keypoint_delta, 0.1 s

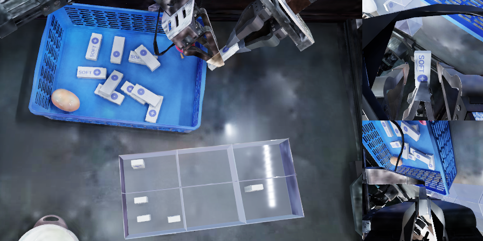R 115 544 273, -70 65 -30, 71 58 -39, 8. L 86 556 259, 71 57 -40, -1 59 81, 39. Camera 729, 4 97 24, 100 -4 0

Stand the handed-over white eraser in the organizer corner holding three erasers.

R500500500506505497494495504 L495492505500503506500498498
